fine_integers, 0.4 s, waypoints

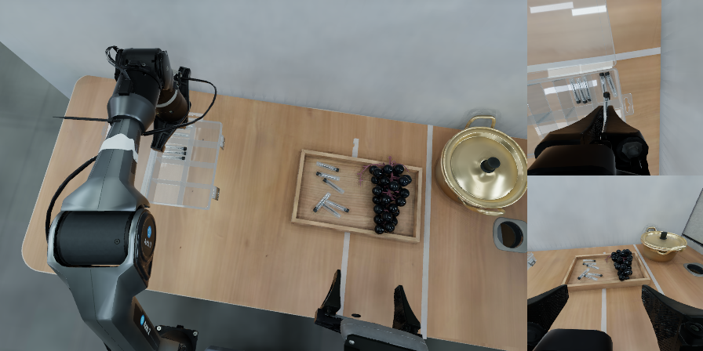R 180 -163 131, 92 -3 -39, -6 -100 -5, 99. L 433 232 79, 8 1 -100, 99 -10 8, 7. Camera 165 8 750, 27 5 -96, 18 -98 0
17985,-16335,13097,-26065,1205,-17246,9920,43265,23200,7858,22918,20832,1001,735

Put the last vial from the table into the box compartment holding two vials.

17987,-16340,13103,-26069,1200,-17250,9920,43237,25283,5784,21398,22622,502,292
